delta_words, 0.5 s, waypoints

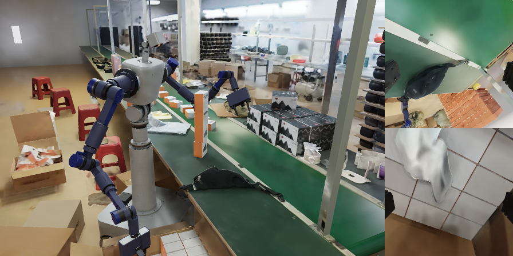R -268 1080 1093, 1 100 -1, -72 0 -69, 81. L 338 562 1855, 25 78 -57, 82 -49 -31, 81. Camera 1333, 0 34 94, 100 0 0

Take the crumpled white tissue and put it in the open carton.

R left 1 up 85 tipaway 0 open 1 L right 0 tipaway 0 open 1
